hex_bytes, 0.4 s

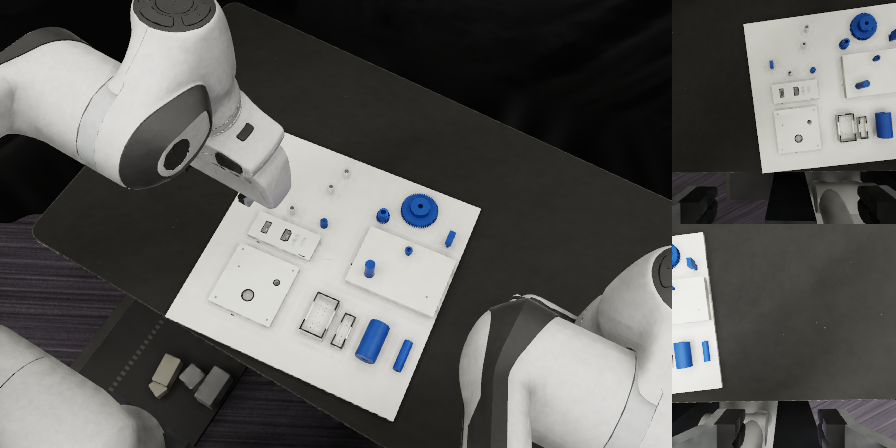R 257 744 184, -1 100 0, 85 1 -52, 41. L -146 726 426, -3 100 -2, 86 2 -52, 78. Camera 1035, 0 89 45, 100 0 0

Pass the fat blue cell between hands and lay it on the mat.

77B43CB857F37F17707B8800800800800800800000
